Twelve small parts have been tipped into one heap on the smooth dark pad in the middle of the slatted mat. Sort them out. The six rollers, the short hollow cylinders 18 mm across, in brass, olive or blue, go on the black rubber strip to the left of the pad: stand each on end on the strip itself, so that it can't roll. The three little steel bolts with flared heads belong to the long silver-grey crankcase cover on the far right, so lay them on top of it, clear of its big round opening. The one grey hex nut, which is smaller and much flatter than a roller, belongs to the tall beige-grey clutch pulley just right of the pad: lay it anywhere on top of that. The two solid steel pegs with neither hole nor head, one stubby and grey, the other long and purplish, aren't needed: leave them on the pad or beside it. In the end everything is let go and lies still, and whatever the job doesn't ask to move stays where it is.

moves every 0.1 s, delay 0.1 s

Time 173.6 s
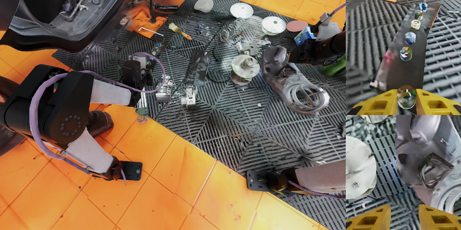C572 R613602337506591541599500485028 L460631354505550586600500494017

R493482498505500499500 L497483509508500499490
R495481500505500499500 L497480509508500499490
R495481500505499499500 L498480508508500499490
R495481500505499499500 L498481508508500499490
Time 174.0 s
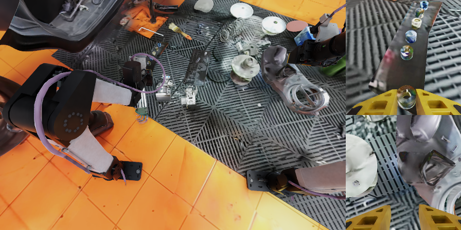C572 R612602336506591541599501484028 L460632355505550587600500494017

R495481500505499499500 L498481507507500499490
R495481500505499499500 L498482507507500499490
R495481500505499499500 L498482507507500499490
R495481500505499499500 L498482506507500499490
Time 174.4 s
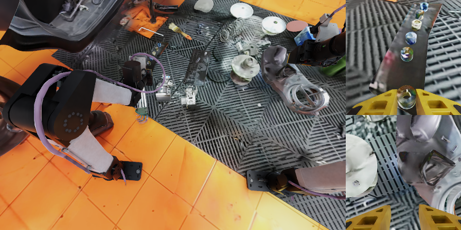C572 R612602336506591541599501484028 L460631355505549587600500494017

R495483500504499499500 L498483506507500500490
R496488500503499499500 L498482506507500500490
R498495501 L498482506507500499490
L498482506507500499490
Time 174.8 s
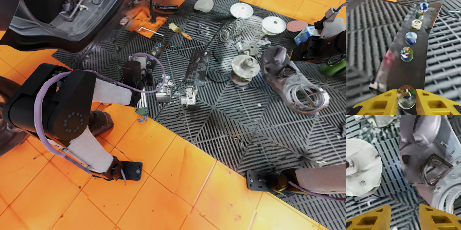C572 R611598336506589545599500485028 L460631355505549587600500494017

L498482506507500499490
L498482506507500499490
L498482506507500499490
L498484506506500500490
L499487504505500500490
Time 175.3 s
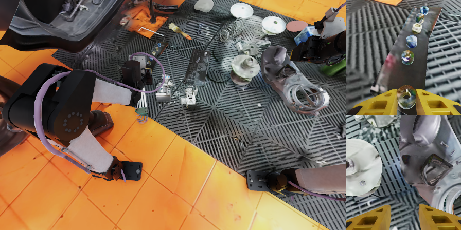C572 R611598336506589545599500485028 L460630356505547588600500495017

L500489502503500500490
L500491502
L500492501
L500492501
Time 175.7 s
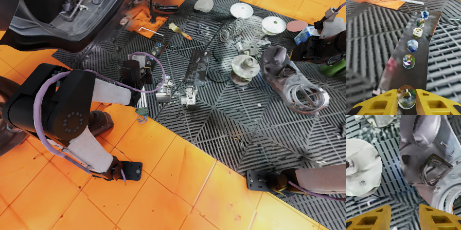C572 R611598336507589545599500485028 L460629356505546589600500495017

L500492501
L500492501
L500492501
L500492501
L500492501
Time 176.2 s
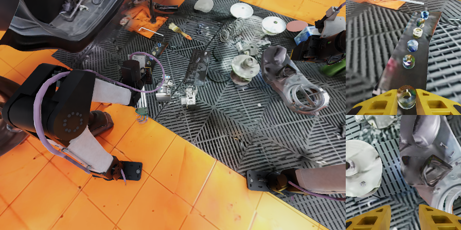C572 R611597336507589545599500485028 L460629356505546589600500495017

L500494501
L500497500
hold
hold
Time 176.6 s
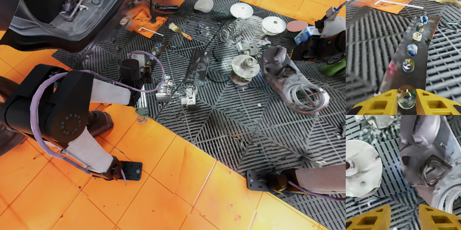C572 R611597336507589545599500485028 L460627357505544590600500494017

L500506505
L499511509
L499515512
L498521511
L499523505
L499520503
